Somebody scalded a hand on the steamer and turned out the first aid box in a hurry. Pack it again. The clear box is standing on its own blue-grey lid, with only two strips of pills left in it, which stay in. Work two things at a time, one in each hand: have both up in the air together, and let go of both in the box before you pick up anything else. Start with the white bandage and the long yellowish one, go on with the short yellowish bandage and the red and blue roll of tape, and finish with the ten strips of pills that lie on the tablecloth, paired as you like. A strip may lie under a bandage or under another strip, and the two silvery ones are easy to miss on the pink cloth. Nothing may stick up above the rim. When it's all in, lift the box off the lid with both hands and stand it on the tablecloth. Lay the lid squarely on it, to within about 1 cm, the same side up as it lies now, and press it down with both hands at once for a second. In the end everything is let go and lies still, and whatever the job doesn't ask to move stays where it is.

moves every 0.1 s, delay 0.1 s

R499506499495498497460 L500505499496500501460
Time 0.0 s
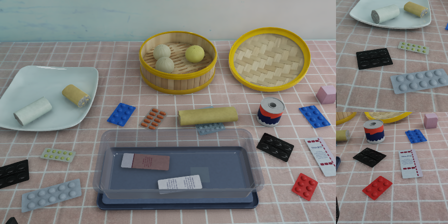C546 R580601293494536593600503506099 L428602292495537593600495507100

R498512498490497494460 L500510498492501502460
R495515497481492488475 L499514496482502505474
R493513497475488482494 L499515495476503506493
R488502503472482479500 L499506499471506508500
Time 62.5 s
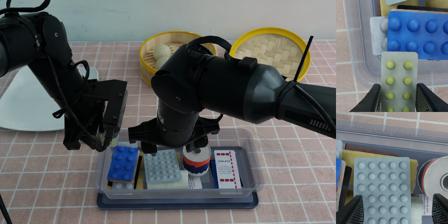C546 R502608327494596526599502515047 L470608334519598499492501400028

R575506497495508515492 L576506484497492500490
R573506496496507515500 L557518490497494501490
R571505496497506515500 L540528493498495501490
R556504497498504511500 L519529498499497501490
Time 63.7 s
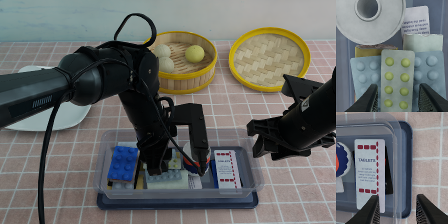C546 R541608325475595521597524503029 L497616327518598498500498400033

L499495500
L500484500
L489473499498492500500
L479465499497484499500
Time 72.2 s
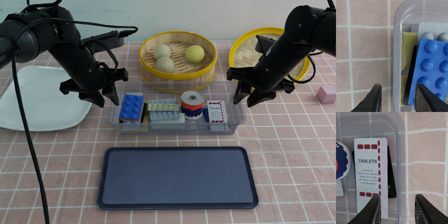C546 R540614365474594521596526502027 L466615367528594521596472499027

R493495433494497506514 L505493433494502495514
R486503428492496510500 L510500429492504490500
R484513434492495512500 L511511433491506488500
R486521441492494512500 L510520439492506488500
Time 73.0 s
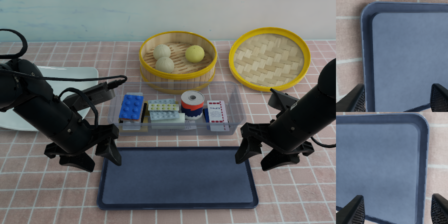C546 R538619326459591503591541502055 L469620327543590503590457500054

R497497501 L500496501
R497496501 L500496501
R497497501 L500496500
R497497501 L500496500
R498497501 L500497500
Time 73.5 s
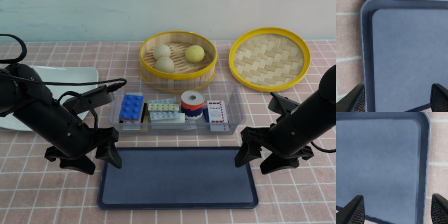C546 R537619326459591504591541502055 L469620327544590504590456499054

R498498500
hold
hold
hold
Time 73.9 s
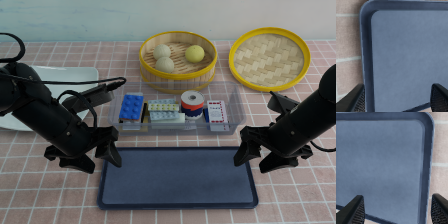C546 R537619326458591504591542503055 L469619327544590504590456499054

hold
R501510502 L499510501
R502521503 L499521502
R502526502 L499526502
R502529500 L499527502
R502523499 L499521501
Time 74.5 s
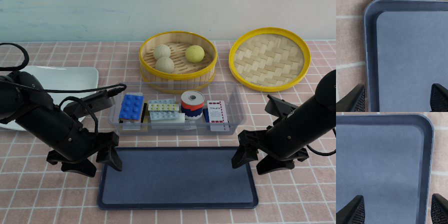C546 R537623327458590506591542505055 L469624327545589505590455498054

R501518499 L499517501
R501513498 L500511500
R501510498 L500508500
R502508498 L500506500
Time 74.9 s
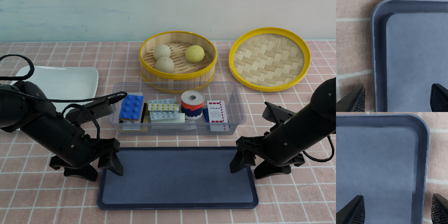C546 R537627327458590506591542505055 L468628327545589505590455498054

R502507498 L500505500
R502506497 L500505499
R501506497 L500505499
R501505498 L500504499
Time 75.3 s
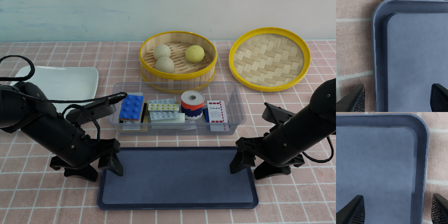C546 R537627327458590506591542504055 L468628327544589505590456499054

R501504498 L500502499
R501503499 L500502500
R501503499 L500502500
R501503499
R501503499
R501502499
R501502499
R501502499
R501502499
R501502499
R500502499
R501502499
R501502499
R501502499500500500471 L500501500500501500473
R501502498500500500471 L500501500500501500473
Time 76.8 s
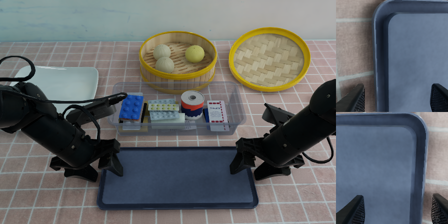C546 R537628327458590505591542504048 L468629327544589505590456499047

R501496499500500500485 L500496500501501500486
R498489499 L503489499
R497479499 L503479499
R497469500 L504469499
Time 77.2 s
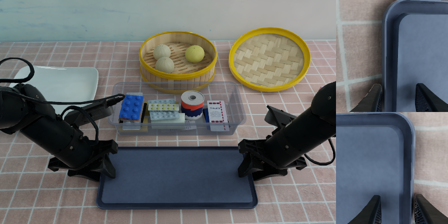C546 R538629326458591505591542502027 L467630328544590505590456500028

R497460501 L503461499
R497454504504499501500 L503457501
R496463505504499501500 L502467500
R496474504504499501500 L502477500
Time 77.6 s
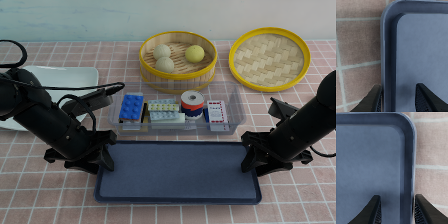C546 R538622326459591503591541501027 L467622328543590504590457499028

R497482503504499502500 L502485499
R497484504504499502500 L502487500
R497484504504499501500 L502487500
R496484504504499502500 L502487500
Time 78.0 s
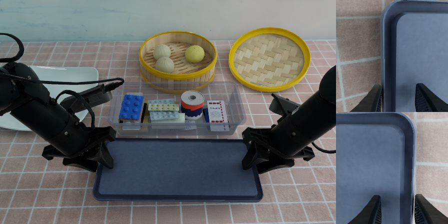C546 R538620326459591502591541501027 L467620327543590504590457499028

R497486504504500501500 L502490500
R497491503 L502494500
R497495502 L503497500
R497498501 L502499499
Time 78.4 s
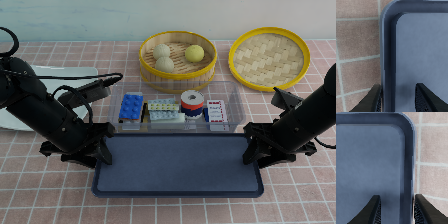C546 R538617327459591505591541503027 L467617328543590506590457498028

R498499500 L502499499
R498499500 L502499499
R498499500 L502500499
R498499500
R498500500
R498500500
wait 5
R499491500 L501491500
R499482500 L501482501
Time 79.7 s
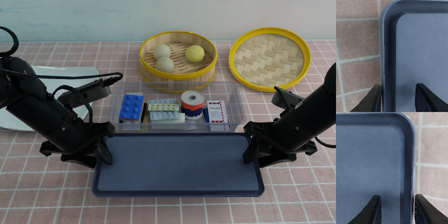C546 R538617327459591506591541503027 L467617328543590506590457498028

R499475509501500501500 L501475509501500500500
R499472516502500501500 L502472517502500500500
R499480531503500501500 L502480532504500499500
R500490541503500501500 L504489542504500499500
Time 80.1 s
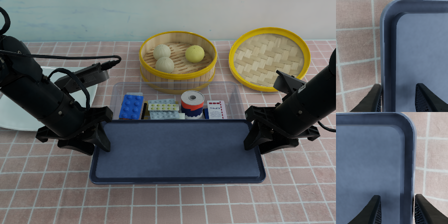C546 R538608332459591509591541505027 L467609332543590508590457497028

R501499548503500500500 L504498548504500499500
R501504548502500500500 L505502550503500499500
R500506549 L505503550503500500500
R500507549500500500500 L505504550
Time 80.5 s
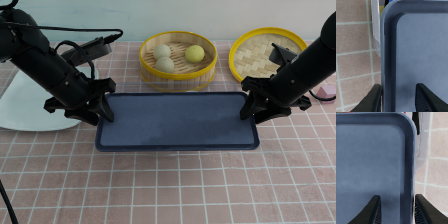C546 R538606348458590514591541508027 L467607349543589513590457495028

R500508544 L505505545
R500509538 L505505539
R500509527 L505506529
R500509519 L505505521
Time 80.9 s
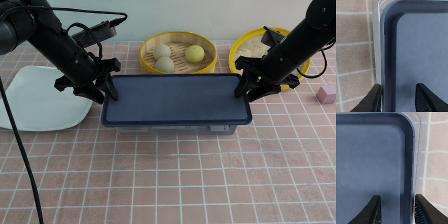C546 R538607364459590515591541508027 L467608364543589514590457495028

R500508509 L505505511
R500507503 L505504505
R500507500 L504503502
R500507500 L504503502
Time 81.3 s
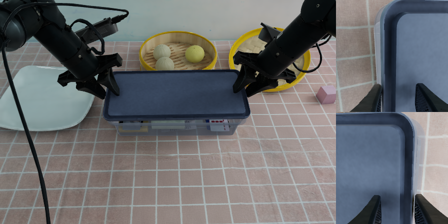C546 R538607367459590514591541508027 L467609368543589513590457496028

R500506500 L504503502
R500507500 L504503502
R500506499 L504502502
R500504499 L504500502
